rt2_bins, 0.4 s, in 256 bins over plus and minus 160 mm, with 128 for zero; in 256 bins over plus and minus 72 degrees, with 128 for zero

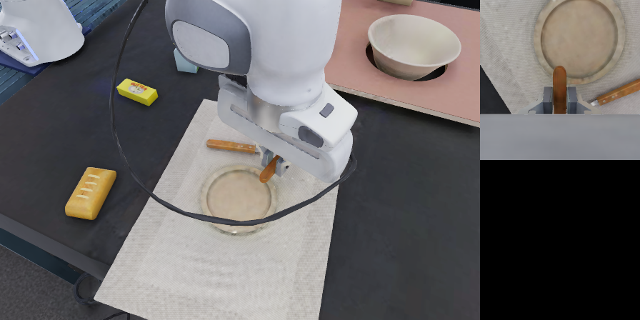R 656 -174 72, 0 0 -100, -97 25 0, 15. Camera 727 -454 481, -25 53 -81, 92 40 -2

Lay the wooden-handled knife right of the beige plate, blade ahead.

0 112 105 131 128 128 90 255
